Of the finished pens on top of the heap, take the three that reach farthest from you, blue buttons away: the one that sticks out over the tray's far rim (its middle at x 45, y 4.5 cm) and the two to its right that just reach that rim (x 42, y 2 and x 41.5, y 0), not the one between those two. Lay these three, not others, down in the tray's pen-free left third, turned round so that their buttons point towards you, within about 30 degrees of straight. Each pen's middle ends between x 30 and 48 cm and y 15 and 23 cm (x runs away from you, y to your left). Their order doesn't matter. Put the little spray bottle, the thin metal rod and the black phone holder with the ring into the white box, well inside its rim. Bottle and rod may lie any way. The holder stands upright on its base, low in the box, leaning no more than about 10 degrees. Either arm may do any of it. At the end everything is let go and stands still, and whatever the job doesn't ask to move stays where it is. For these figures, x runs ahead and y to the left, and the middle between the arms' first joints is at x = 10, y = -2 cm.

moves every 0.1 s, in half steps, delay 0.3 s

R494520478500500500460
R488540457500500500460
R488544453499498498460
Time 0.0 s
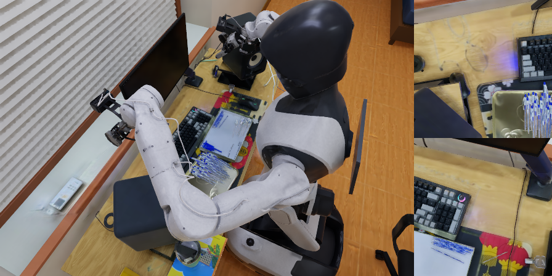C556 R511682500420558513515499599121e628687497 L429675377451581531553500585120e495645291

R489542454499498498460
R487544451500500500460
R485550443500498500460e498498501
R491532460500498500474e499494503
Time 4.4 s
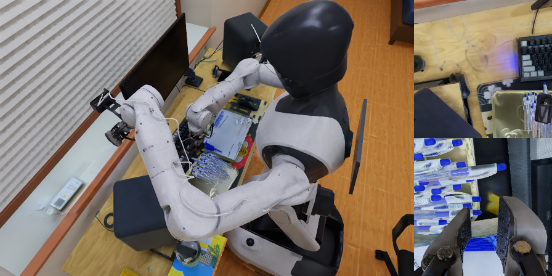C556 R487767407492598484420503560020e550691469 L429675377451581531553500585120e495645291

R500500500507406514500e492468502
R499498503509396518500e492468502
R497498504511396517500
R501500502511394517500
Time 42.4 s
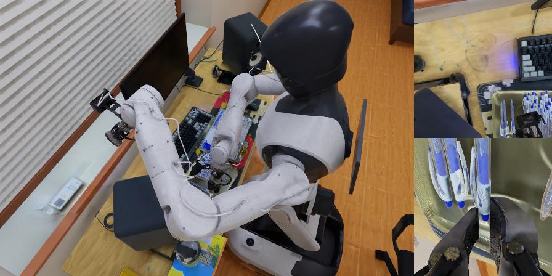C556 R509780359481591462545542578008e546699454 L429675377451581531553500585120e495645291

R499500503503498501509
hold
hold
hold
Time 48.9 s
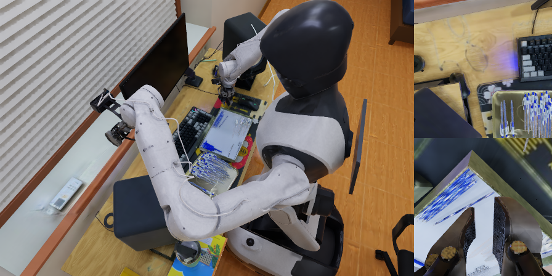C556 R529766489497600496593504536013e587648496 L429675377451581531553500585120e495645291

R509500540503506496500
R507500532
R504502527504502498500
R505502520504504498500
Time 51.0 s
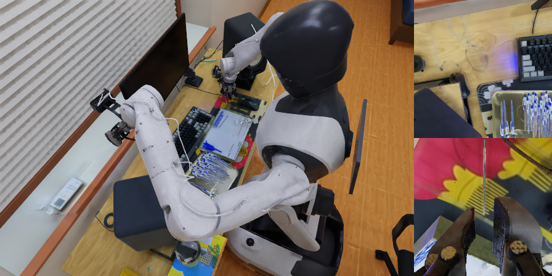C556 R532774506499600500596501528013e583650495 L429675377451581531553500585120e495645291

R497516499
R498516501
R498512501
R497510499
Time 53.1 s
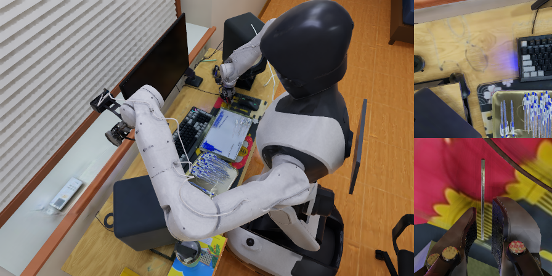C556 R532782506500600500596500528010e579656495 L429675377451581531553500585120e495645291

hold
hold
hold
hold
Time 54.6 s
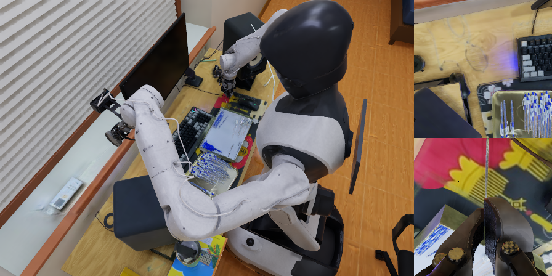C556 R532768506499600500596500528000e585647495 L429675377451581531553500585120e495645291

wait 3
R500520500500500500513
R500540500500500500513
R502532499501500497510
R502526499
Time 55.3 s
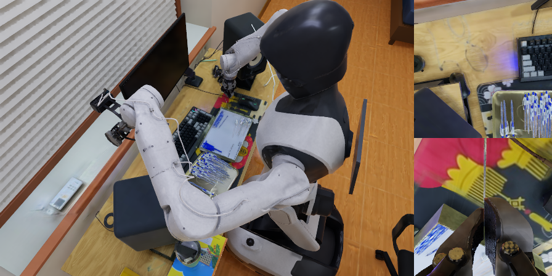C556 R532768506499600500596501528001e585647495 L429675377451581531553500585120e495645291

R496528502
R500532500
R499524498
R497518499
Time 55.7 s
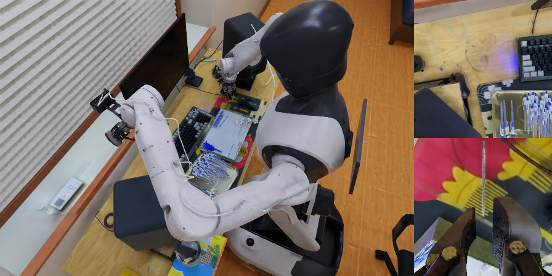C556 R533775506500600500596500528012e582651495 L429675377451581531553500585120e495645291

R497516499
R497516499
R497514499
R497510499
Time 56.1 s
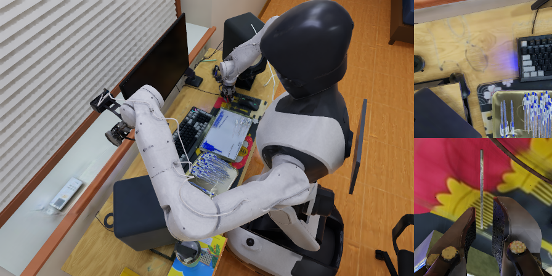C556 R533779506500600500596499528012e580654495 L429675377451581531553500585120e495645291

R497510499
R497508499
R498506501e504510505
R498506501
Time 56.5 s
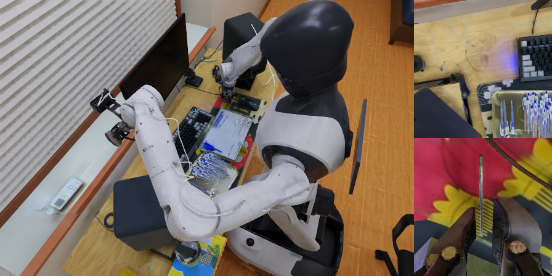C556 R533781506501600500596499528012e579656495 L429675377451581531553500585120e495645291

R498506501
hold
hold
hold
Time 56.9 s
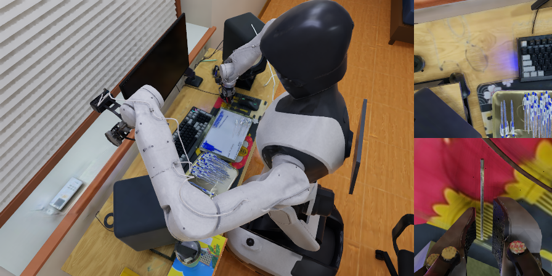C556 R533782506501600500596499528012e580657495 L429675377451581531553500585120e495645291

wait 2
R497502499
R497500499500500500495
R499500498500500500495
R500500500500500500495
R500500500500500500495
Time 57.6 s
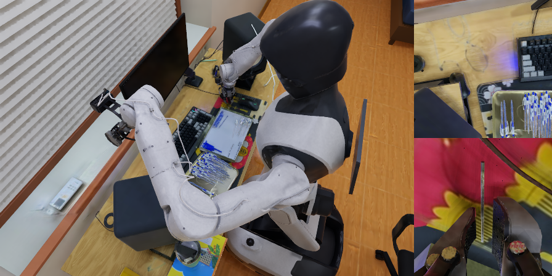C556 R532783506500600500596499528011e580657495 L429675377451581531553500585120e495645291

R499500498498500501495
hold
hold
hold
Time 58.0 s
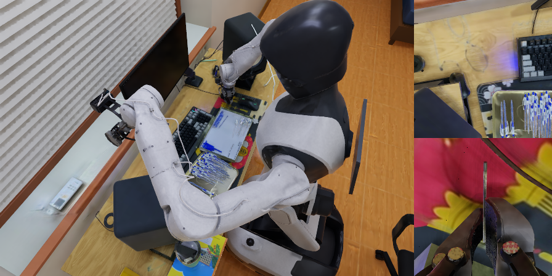C556 R532783506500600500596500528001e580657495 L429675377451581531553500585120e495645291

R501494502500502500508
R501488502
R500464500
R500444500
R496434500
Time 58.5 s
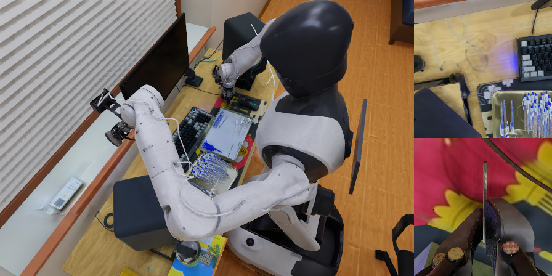C556 R532782506500600500596500528001e580656495 L429675377451581531553500585120e495645291

R496434500
R497460499
R498486501
R504500498
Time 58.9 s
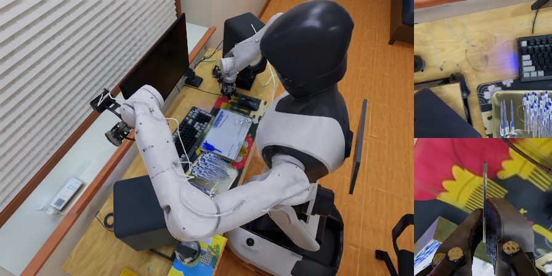C556 R532770506501600500596499527001e584650495 L429675377451581531553500585120e495645291

hold
hold
hold
hold
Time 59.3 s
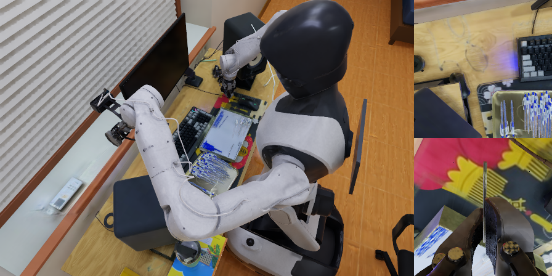C556 R532768506500600500596500527001e586648495 L429675377451581531553500585120e495645291

R501500470500514500500
R502500441500530500500
R498498423498534501500
R499498425498534501500
R499498425500534500500e485486492
R501500424500536500500e478482486
R500498428502534499500
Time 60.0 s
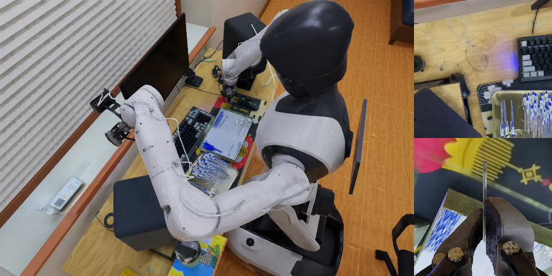C556 R533768495500600500600500505001e587648496 L429675377451581531553500585120e495645291

R503500429500532500500
R501508435500532500500
R504516440499534498500
R504536454499520498500
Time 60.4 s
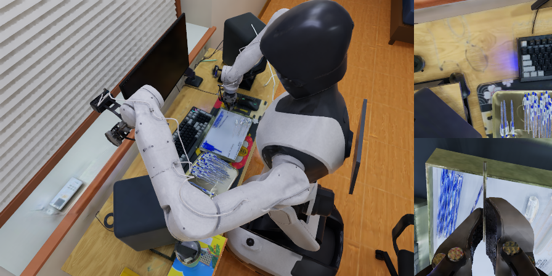C556 R533768480500600500597500477001e584647494 L429675377451581531553500585120e495645291

R504554467e475548503
R505554482e484550508
R503546492
R502528499
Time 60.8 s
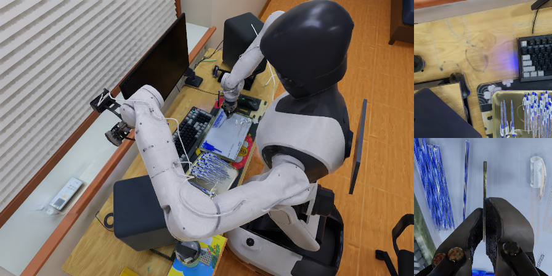C556 R532773470499600500591501459001e579649493 L429675377451581531553500585120e495645291

R502516499
R497508499
R497506499
R497502499500500500514
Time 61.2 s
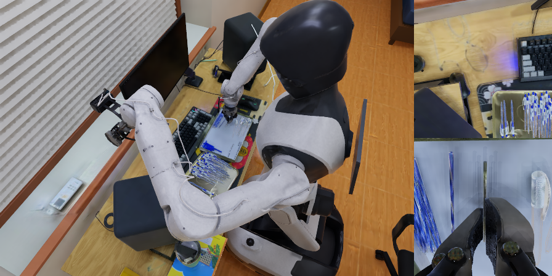C556 R533780468500600500591500459001e577656494 L429675377451581531553500585120e495645291

R497502499500500500511e504508505
R499502498500500500506e504508505
R499502498
hold
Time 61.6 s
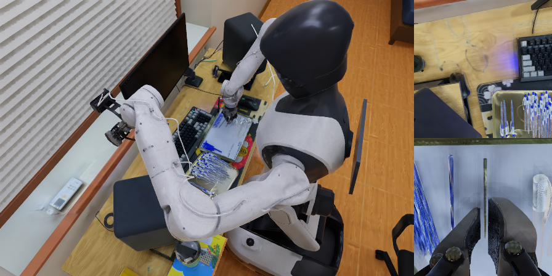C556 R533781468500600500591500459012e576656494 L429675377451581531553500585120e495645291

hold
R500492500
R500484500
R500464500501500502515
R498450501501500502515
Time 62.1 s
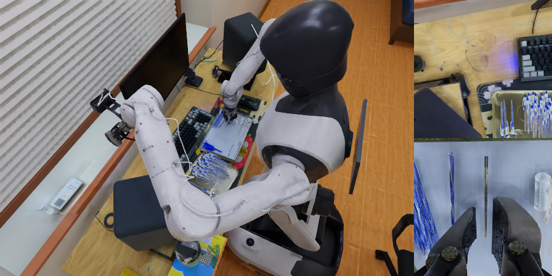C556 R533781468501600500591500459012e577657494 L429675377451581531553500585120e495645291

R496434500500500500509e545476514
R496422502e554478514
R492448497
R493480499
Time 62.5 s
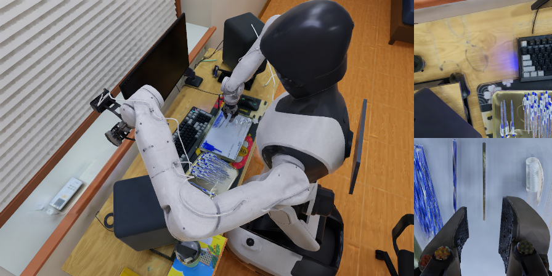C556 R534774468501600501591499459025e580653495 L429675377451581531553500585120e495645291

hold
hold
hold
R502498530510496493500
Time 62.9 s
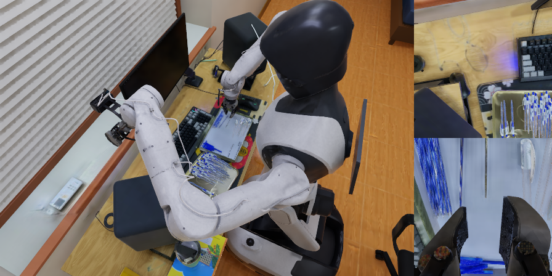C556 R533766468501600500591500459026e585651496 L429675377451581531553500585120e495645291

R501496562522490485500
R498496550517494489500
R497496548517494489500e484502495
R503496565523490484500e479506493
R498498546515492490500
R498498546517492489500
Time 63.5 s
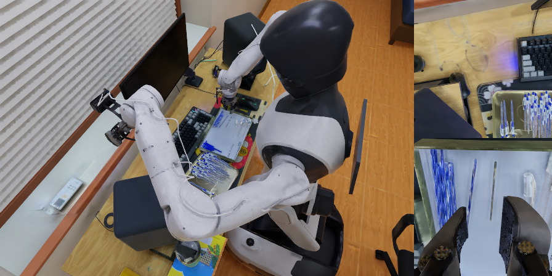C556 R534765477509599512593496463026e582649494 L429675377451581531553500585120e495645291

R502498564523490484500
R501500547516494488500
R501502547516494488500
R502504564523490484500
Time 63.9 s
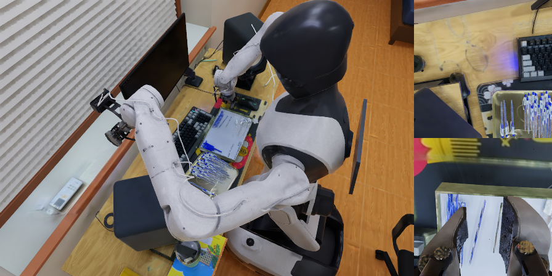C556 R534764491518594529595491470026e577650492 L429675377451581531553500585120e495645291

R501504547517492489500e479514493
R502506546516492488500e479518493
R501508562522490482500
R502506546516494488500
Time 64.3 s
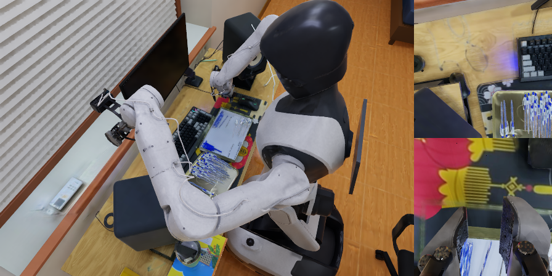C556 R534764500523589540595487473026e572651490 L429675377451581531553500585120e495645291

R504510540514494488500
R502510550518492487500
R502512546518492487500
R502506526510496493500
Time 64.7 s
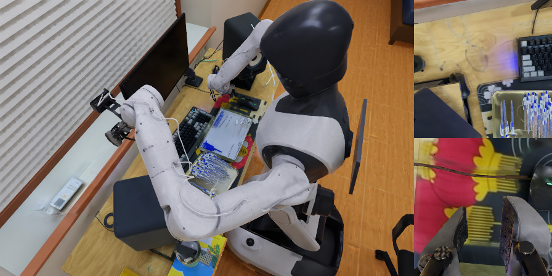C556 R534765511529579553595481476026e567654487 L429675377451581531553500585120e495645291

R501506520506498495500
R501506524508496494500
R503508523510496493500e478508482
R503506519508496494500e477504480
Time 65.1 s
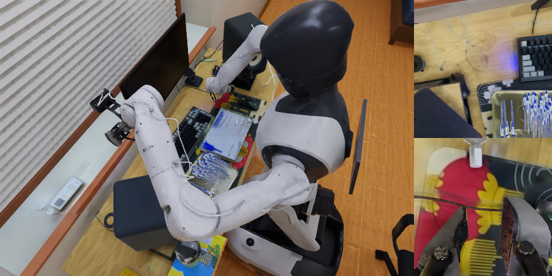C556 R535766517532573561595477478026e563658485 L429675377451581531553500585120e495645291

R499504516506496495500
R501504515505498497500
R502504513505498497500
R502504513505498496500
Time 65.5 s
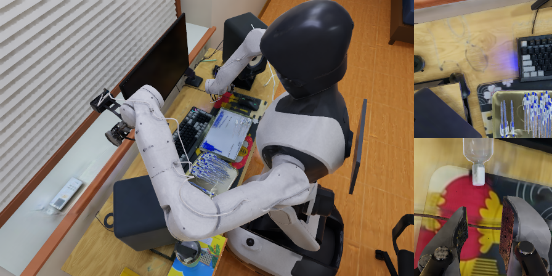C556 R535767522533568566594474479026e560659483 L429675377451581531553500585120e495645291

R499504512505498496500e482504482
R499504507e484500486
hold
hold
